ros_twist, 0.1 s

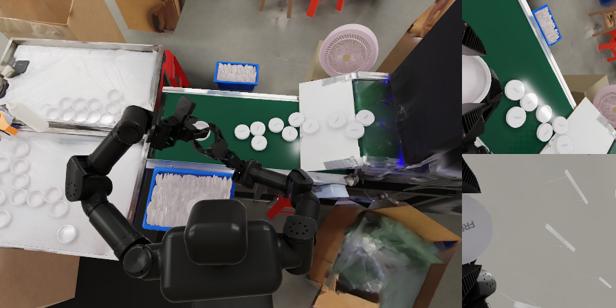R 484 72 298, 50 61 62, -77 63 0, 80. L 486 53 331, 48 -47 -74, -70 -71 0, 58. Camera 0 -44 1245, 36 -1 -93, -7 -100 -2

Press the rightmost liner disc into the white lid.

right_twist: {linear: {x: 0.000, y: 0.000, z: 0.000}, angular: {x: 0.00, y: 0.00, z: 0.00}}
right_gripper: {position: 0.050}
left_twist: {linear: {x: 0.004, y: 0.007, z: -0.010}, angular: {x: 0.04, y: -0.02, z: 0.03}}
left_gripper: {position: 0.094}
